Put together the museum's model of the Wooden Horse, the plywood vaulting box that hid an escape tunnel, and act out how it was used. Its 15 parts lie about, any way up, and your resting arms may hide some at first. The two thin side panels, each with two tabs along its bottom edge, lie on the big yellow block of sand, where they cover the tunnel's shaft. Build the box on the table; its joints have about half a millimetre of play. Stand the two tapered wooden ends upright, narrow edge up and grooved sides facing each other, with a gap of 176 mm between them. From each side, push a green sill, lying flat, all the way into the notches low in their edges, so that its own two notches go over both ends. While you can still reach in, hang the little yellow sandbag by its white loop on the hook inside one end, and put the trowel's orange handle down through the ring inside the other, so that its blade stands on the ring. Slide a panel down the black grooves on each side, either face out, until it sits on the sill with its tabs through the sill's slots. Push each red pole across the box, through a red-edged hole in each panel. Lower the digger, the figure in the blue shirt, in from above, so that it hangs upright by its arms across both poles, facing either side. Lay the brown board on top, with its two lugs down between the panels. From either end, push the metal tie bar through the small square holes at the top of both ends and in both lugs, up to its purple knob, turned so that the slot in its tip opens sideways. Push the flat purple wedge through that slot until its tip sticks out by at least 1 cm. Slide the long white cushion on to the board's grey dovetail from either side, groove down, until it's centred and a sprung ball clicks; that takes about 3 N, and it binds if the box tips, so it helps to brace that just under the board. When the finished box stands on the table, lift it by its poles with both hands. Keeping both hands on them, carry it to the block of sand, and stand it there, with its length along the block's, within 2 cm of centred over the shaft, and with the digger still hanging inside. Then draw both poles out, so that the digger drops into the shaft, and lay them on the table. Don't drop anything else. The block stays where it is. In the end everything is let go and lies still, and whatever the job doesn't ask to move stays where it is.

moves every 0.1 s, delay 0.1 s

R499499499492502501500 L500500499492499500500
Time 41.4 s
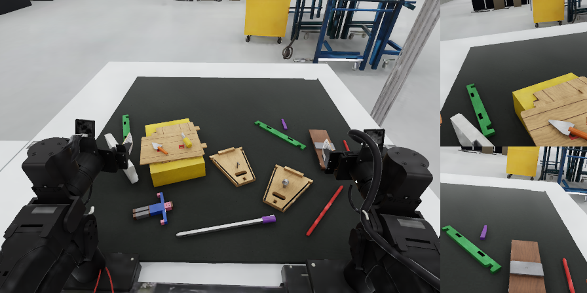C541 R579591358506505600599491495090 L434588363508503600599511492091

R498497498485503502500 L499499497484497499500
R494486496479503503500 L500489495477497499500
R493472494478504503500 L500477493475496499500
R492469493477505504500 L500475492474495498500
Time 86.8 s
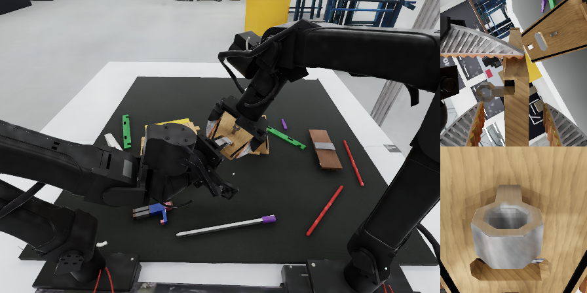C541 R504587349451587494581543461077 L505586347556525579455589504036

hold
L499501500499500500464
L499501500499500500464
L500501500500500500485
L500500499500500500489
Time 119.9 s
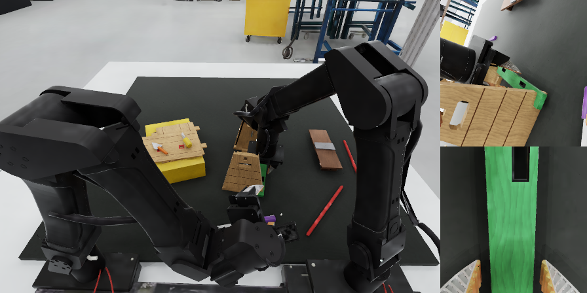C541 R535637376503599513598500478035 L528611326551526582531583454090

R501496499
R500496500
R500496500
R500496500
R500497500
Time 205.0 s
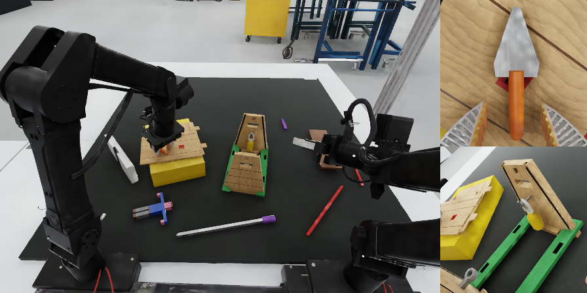C541 R556598367434527570572549549089 L458622383482597517567499574033

hold
hold
hold
L500500499500499501467
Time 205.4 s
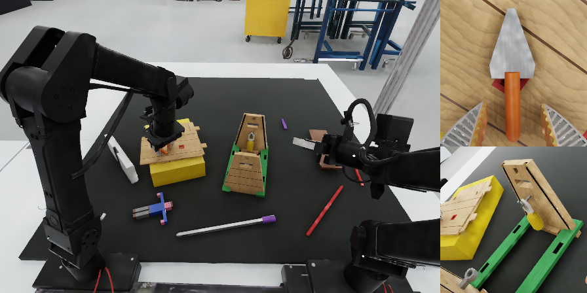C541 R556598367434527570572549549089 L458622383482597518568499573033

L500500500500499501467
L500500500500499500488
L500499500500499500493
L500499500500499500493
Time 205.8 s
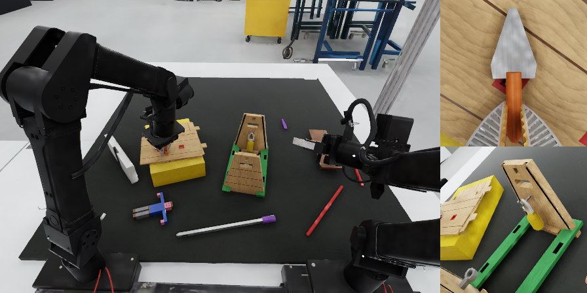C541 R556598367434527570572549549089 L458622383482597518568499573008

L500499500500500500493
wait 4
R488497501499494499460 L498490497498500501493
R475494503498488499460 L497480494497500502493
R463489506497482498460 L497469494497500502493
R456487506497478497476 L498461496
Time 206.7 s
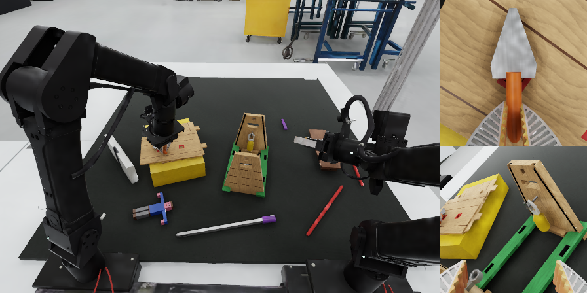C541 R553597368430527566569549553046 L458620383481597516568501573008

R466491503497482497485 L498465495
R466492501497482497500 L494464492
R462493499496480497500 L490462488501500500493
R464493498496481497500 L490463490
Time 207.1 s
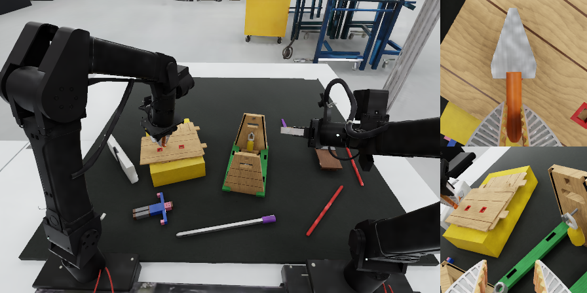C541 R544592371421530554561548563027 L458615383480597513568504573008

R463491498496479497500 L485459487506501499493
R461491497495478498500 L481459484507503500493
R464493495495480498500 L482465484506504501493
R463493493495478498500 L484469481507507505493
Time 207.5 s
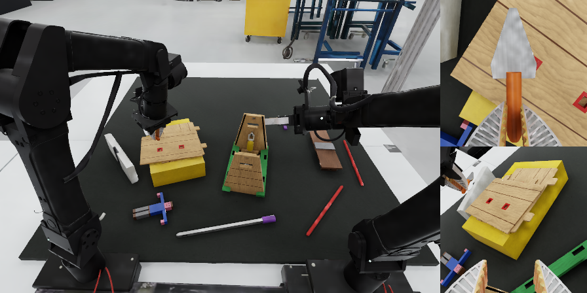C541 R531588375413534536549546574027 L455605380482597517567500574008

R461491492494477498500 L487473480509510508493
R466493493494479499500 L489478482508510509493
R464492490494478499500 L493473484512513510493
R463492488492477498500 L496471486515515511493
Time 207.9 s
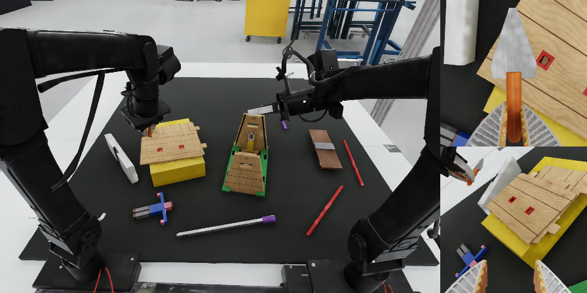C541 R521583378409537520536546581027 L452599375479595525572498570008

R467492489493479499500 L496475488513513510493
R465491488492478499500 L497472491515513510493
R465491486491477498500 L497471493517514511493
R468492487491479499500 L497476493515513510493
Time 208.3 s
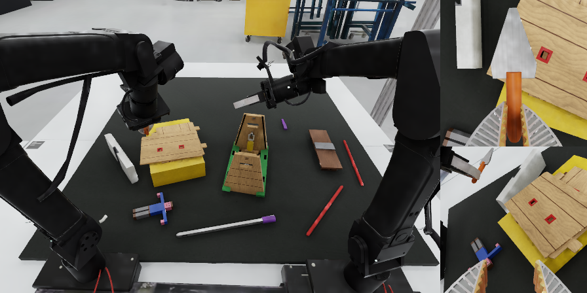C541 R511579381409541502522545586027 L453593371476590536580498559008

R467492486491479499500 L497473493517513510493
R467492486491480499500 L498470495519513510493
R471492488492482499500 L499474495517512509493
R470498486493485500500 L500470495519513509493
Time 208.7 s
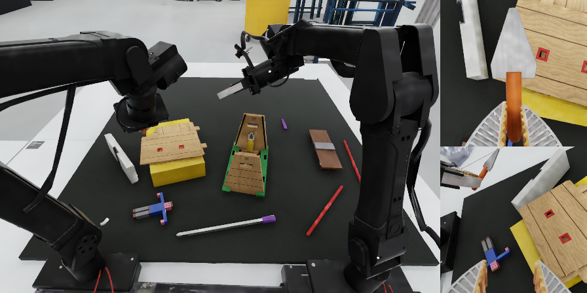C541 R500574385411543487508544590027 L453588367474583549588500547008

R471502485492488500500 L499467494521514510493
R471506485493492501500 L505467495523517511493
R471509484494494502500 L508467498525518510493
R479511482493496501500 L515477507527517510493
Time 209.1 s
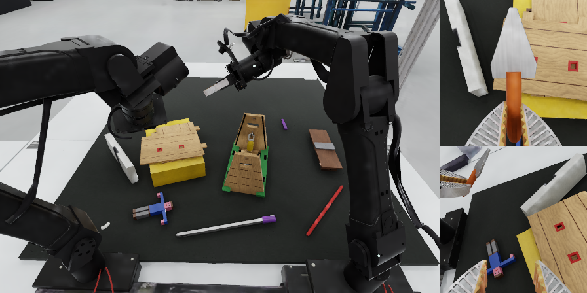C541 R492573384413544479499543590027 L456581363477573565595501532008

R484512484492497501500 L521486514527517509493
R490507487493498501500 L526493520527517508493
R493504488494498501500 L530492523528517507493
R495503488494498501500 L533490523529517505493
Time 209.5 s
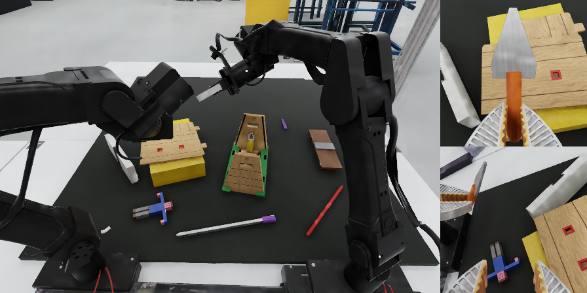C541 R488576383413543477498545589027 L462584364484558580599510513008

R495503487494498500500 L533486521529516504493
R495503487494498500500 L525480517525512500493
R495503487494498500500 L522478515522510499493
R496501488495498501500 L519479513520508498493
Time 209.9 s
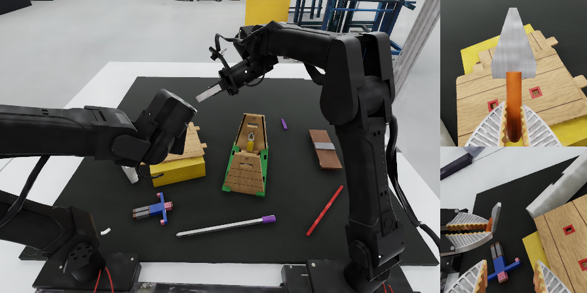C541 R488577382413543476499546589027 L469589369494543590598519497008

R498498492497498501500 L517485510517507500493
R500495495 L514489508515506500493
R501494497 L510489505512505499493
R500495499 L507489504510503498493
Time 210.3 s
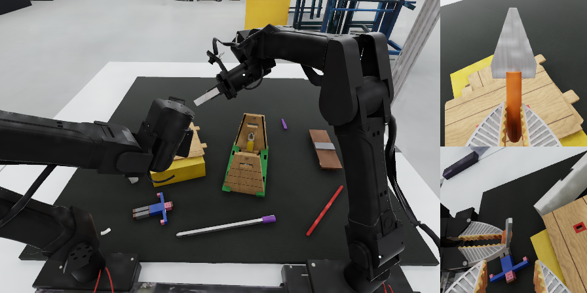C541 R487578380413542473497549587027 L473591371500534594597523492008

R500496499 L505490503508502498493
R501496499 L504493502506502499493
R501496499 L502496501505502499493
R501496500 L502495501505501498493
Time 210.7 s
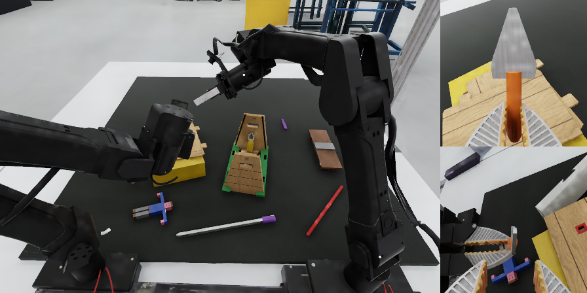C541 R487577380413542473497550587027 L474591372501531595596526490008

R500496500 L502493501505501497493
R500496501 L503491501505501497493
R500497501 L502490501505501496493
R500498501 L502491500504501496493
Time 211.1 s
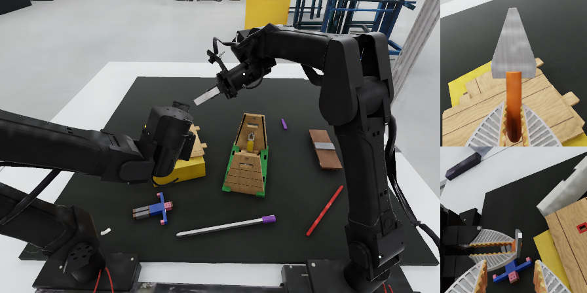C541 R487577380413542473497550587027 L474592372502530595596528490008

L502491500504500496493
L502491500504500496493
L501492500503500497493
L500494500502500498493
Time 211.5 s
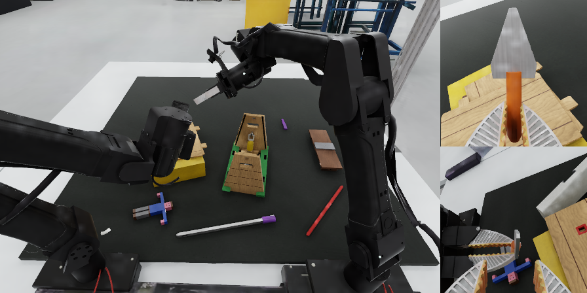C541 R487577380413542473496549587027 L475591372502528596596526490008

L499495500
L499496499
L499497499
L499498499
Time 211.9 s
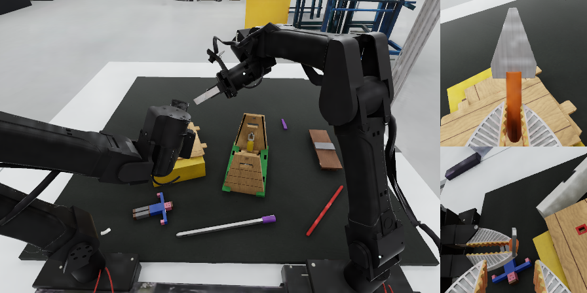C541 R487577380413542473496549587027 L475590372503527596596525490008

hold
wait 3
R494502500
R488503500500501500500
R482506499
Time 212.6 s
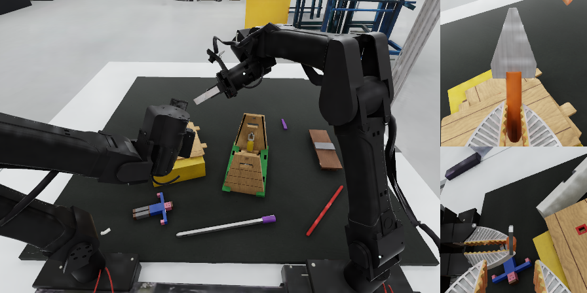C541 R487577380413542473496549587027 L475589372503527596596525490008

R478509498
R482511498
R486514499498502499500
R489515500498503498500
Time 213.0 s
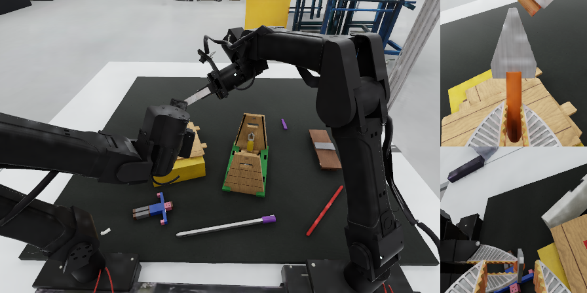C541 R480576378413540472494548587027 L475590372503527596596525490008

R490515501499503498500
R490514500499502498500
R492513500499502498500
R493514499499502497500
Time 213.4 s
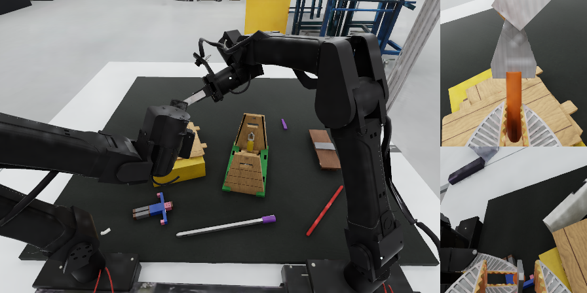C541 R478578377413539471494549587027 L475590372503527596596525490008

R494516498498502496500
R495515498498502496500
R496514499498502497500
R498514501499502497500
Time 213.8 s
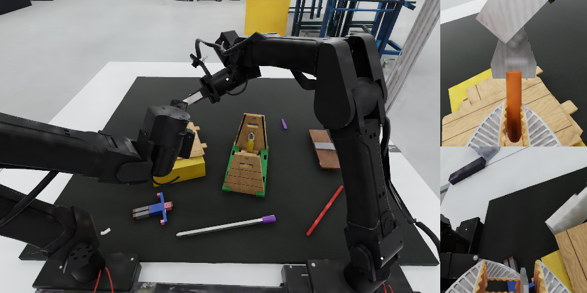C541 R476578376413540471493549587027 L475590372503527596596525490008

R499513502499503497500
R499512502499502497500
R499512501499502497500
R499510501499502497500
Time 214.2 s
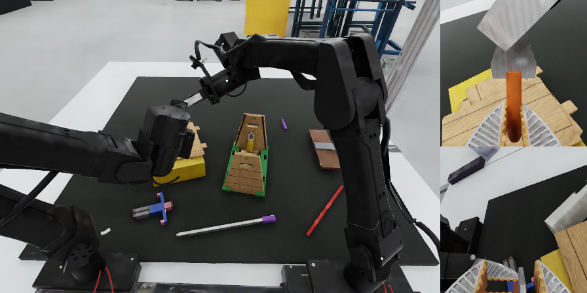C541 R476579376413540471494550587027 L475590372503527596596525490008

R499508500
R500504501
hold
hold
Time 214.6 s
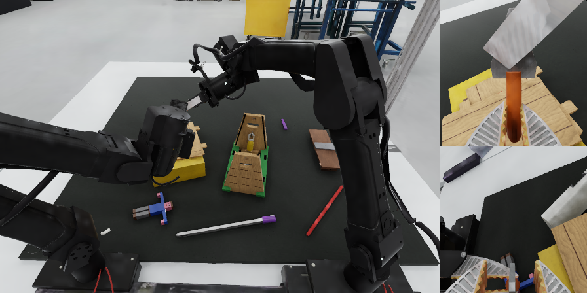C541 R476582376414542472497550586027 L475590372503527596596525490008

hold
hold
R500500500500500500472
R500499500500500500472
R500500500500500500490
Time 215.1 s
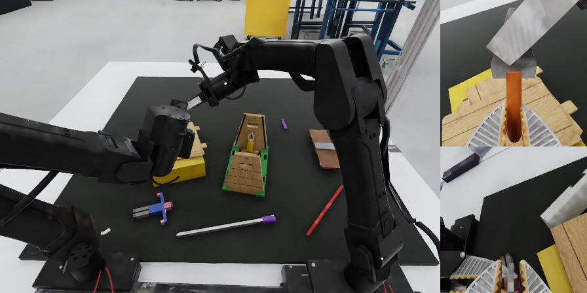C541 R476582376414542472497550586006 L475590372503527596596525490008

hold
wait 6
L500500500500500500538
L499501500500499500538
L498501494500499500526
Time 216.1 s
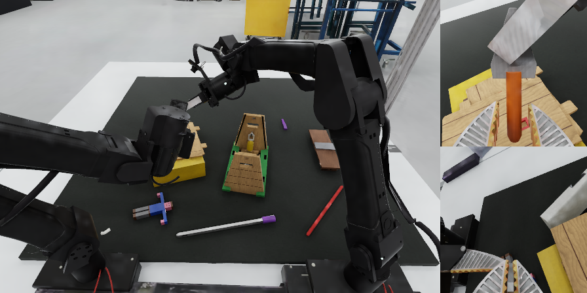C541 R476582376414542472497550586002 L475590372503527596596525490031

L498500488
L497499482499499501500
L494500480499498502500
L492501479498497503500
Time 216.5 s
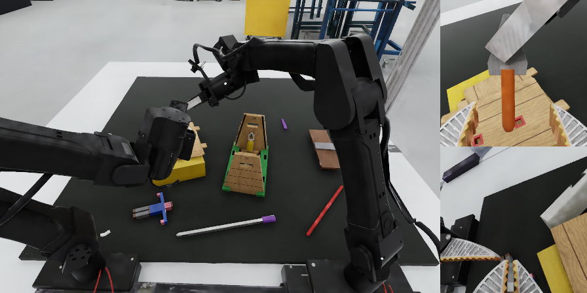C541 R476582376414542472497550586002 L476588368505526596596524489044

L491501479498496503500
L492500479499496502500
L493496481500496501500
R501501498 L495494485500497500500
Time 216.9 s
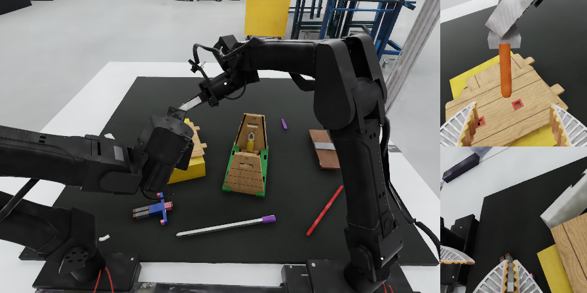C541 R476582376414542472497550586002 L475588361505527596596526487044

R502501497498499499498 L495494489499497499500
R505495507 L504500493494498495540
R508489517498499498498 L513506495489499492540
R516485524503496497498 L526510496483500488527
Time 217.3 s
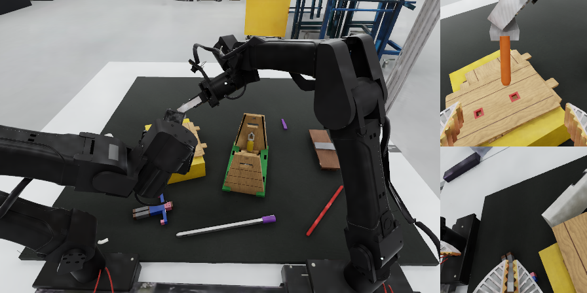C541 R476580376414542472497550586002 L476587357506529596597522488073

R524495525505494495498 L535516494479502486507
R538513510508492492498 L539520493476503485500
R547523493511489490498 L539521492475504484500
R550526482514487489498 L539521492475504484500
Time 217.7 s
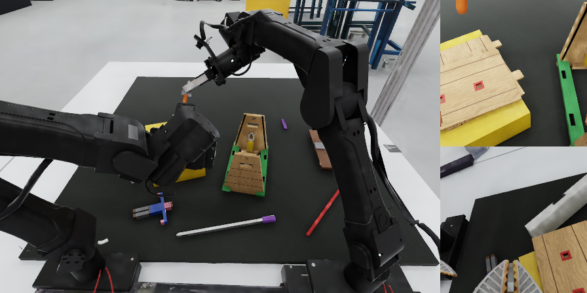C541 R481571384415546475493537592002 L486588357512543590599505484090

R551520478517486490498 L539520491475504485500
R541508480516488493498 L529517493480503489500
R541505481517489494498 L528516494480502489500
R541510482518488494498 L528516495480502489500
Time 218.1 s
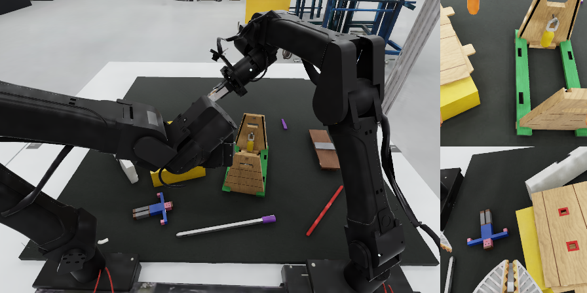C541 R494577379422557474485524596002 L497591354524556579597487480090

R538516484514490494498 L527515496482502490500
R539520486515490494498 L526514496483502491500
R540522486515490494498 L525513496484502491500
R540523486516490494498 L526511497485502491500
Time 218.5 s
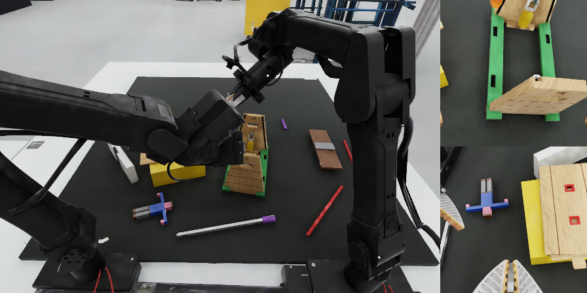C541 R505581374428565476477511597002 L504594353531564570595474481090

R536526488515492496498 L522510499487502493500
R532530489512493497498 L519508500489501494500
R521524494508495498498 L515506501492500495500
R515524497505497499498 L511504502495500497500
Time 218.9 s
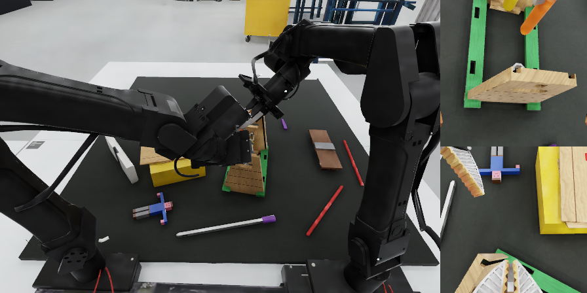C541 R515589368432570479471502596002 L509596353536569563593467483090

R511523497503498500498 L509504502496500498500
R510520496 L508503503497500498500
R508518498 L507503503497500498500
R507516500 L507503504
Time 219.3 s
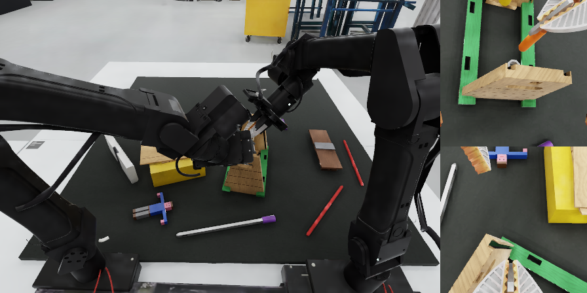C541 R518596366433571479470500595002 L510596352537570561592465484090

R507515499 L506502503
R506514500 L505500502
R505511500 L503499501
R505511500499500500498 L501499501
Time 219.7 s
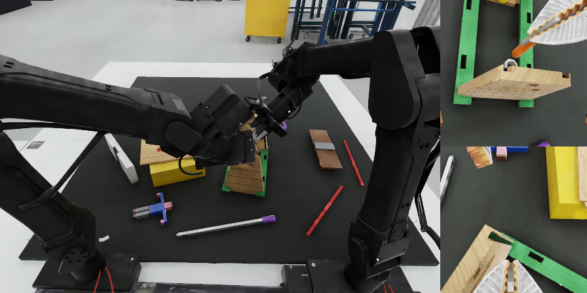C541 R518600366433571479469499595002 L511597353538571559592464484090

R505511499
R505510499
R506511497497500499498
R506509498
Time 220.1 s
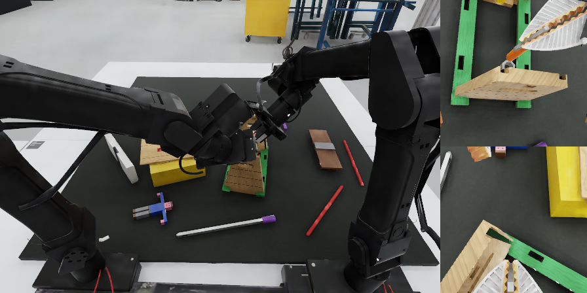C541 R518602366433571480469498595002 L511597353538571559592463484090

R506507498
R505507498
R505507498497500499498
R505507498497500499498
R506507497497500499498
R505506497497500499498
R504505497497500499498
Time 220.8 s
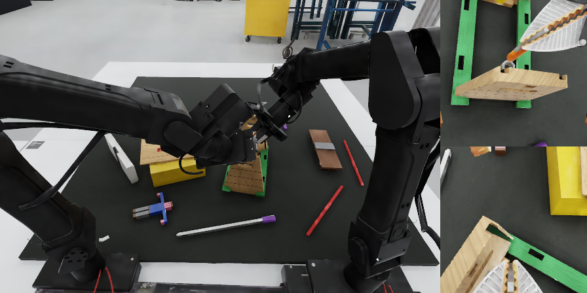C541 R519603366433571480469498595002 L511597353538571559592463484090

R502504497
R501504497497500500498
R501504497497500499498
R501503497497500499498
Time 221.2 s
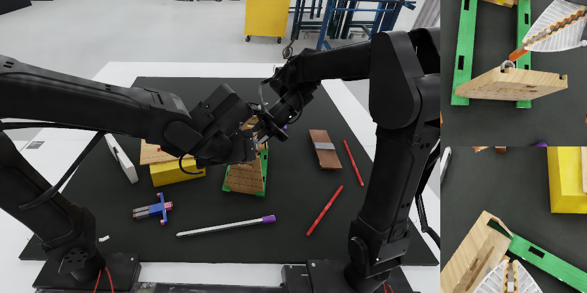C541 R519603366433571480469498595002 L511597353538571559592463484090

R500503498
R500502499
hold
hold
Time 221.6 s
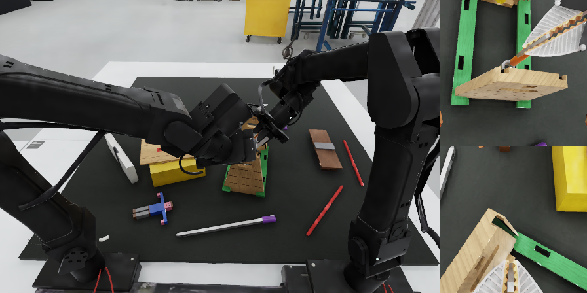C541 R520604365433571478469500595002 L511597353538571559592463484090

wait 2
R499501501
R498502500
R498504500
R498506499
R498506499
R498506500
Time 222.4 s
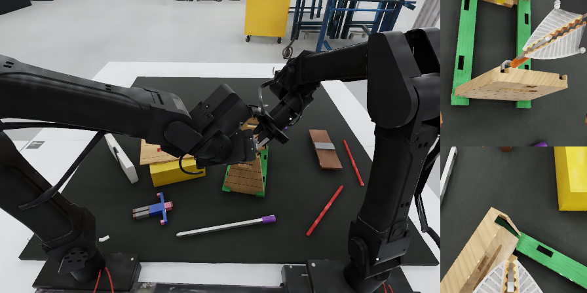C541 R520605364434571477469502595002 L511597353538571559592463484090

R498504502
R498503503
R497502503
R497502503
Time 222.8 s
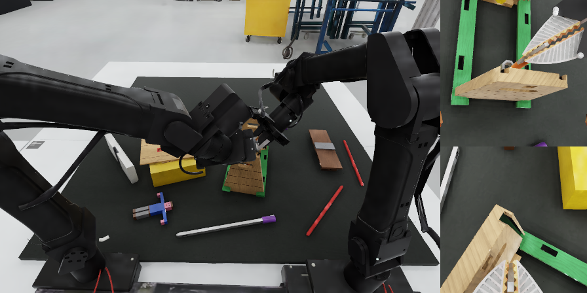C541 R520605364434571477469502595002 L511597353538571559592463484090

R497502503
R498501503
R498500502
hold
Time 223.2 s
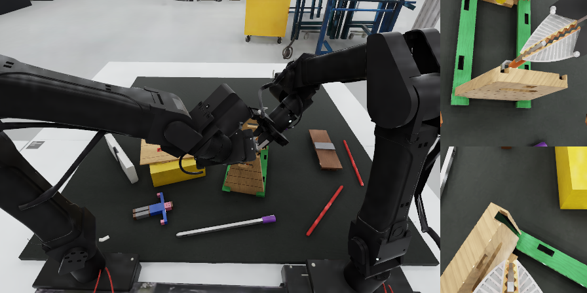C541 R520606365434571478469500595002 L511597353538571559592463484090

hold
hold
hold
hold
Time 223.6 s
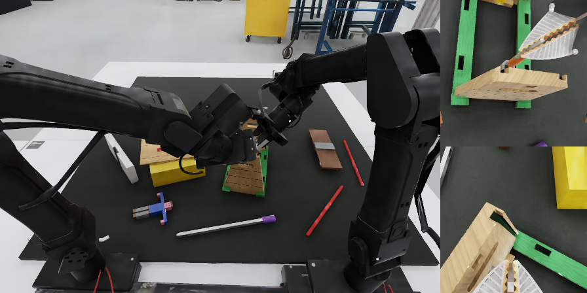C541 R520606365433571479470500595002 L511597353538571559592463484090

R500502500
R500504501500501499498
R500506501
R500508501
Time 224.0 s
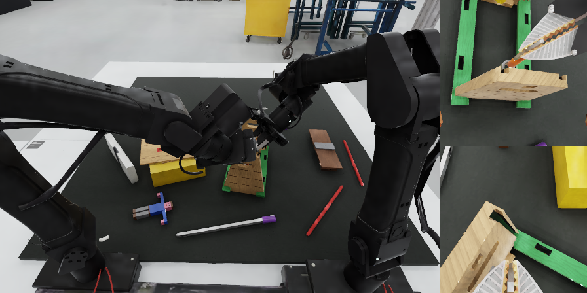C541 R520607365434572479470500595002 L511597353538571559592463484090

R499507501
R500506500
R500505500
R500503500
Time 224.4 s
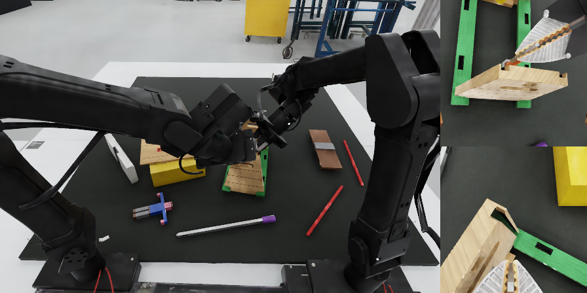C541 R520608365434572480471500596002 L511597353538571559592463484090

R500502500
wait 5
R500505501
R499508502
R500512502501500500498
R499513502
